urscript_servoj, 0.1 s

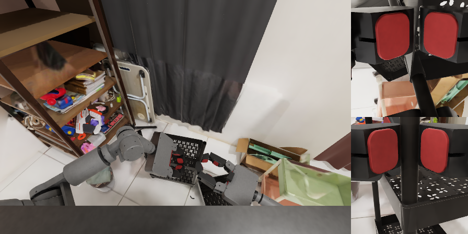R joints 102 -88 81 19 -50 73 -154, 509 -115 386, 56 83 2, 83 -56 -1, 3. L joints -110 -100 147 -82 -20 73 -136, 512 -40 307, 14 -48 -87, 94 -20 26, 2. Torso joints 192. Base. Camera 135 -1 1126, 68 0 -73, 0 -100 0
servoj([1.7819, -1.5320, 1.4073, 0.3372, -0.8708, 1.2808, -2.6893]) # right
rq_move(249) # right
servoj([-1.9265, -1.7456, 2.5616, -1.4305, -0.3444, 1.2668, -2.3682]) # left
rq_move(251) # left
set_torso([0.192])
set_base([0.000, 0.000, 0.0000])

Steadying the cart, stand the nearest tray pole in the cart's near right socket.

servoj([1.7926, -1.5345, 1.4085, 0.3094, -0.8703, 1.2874, -2.7030]) # right
rq_move(255) # right
rq_move(255) # left
set_base([0.000, 0.000, 0.0004])
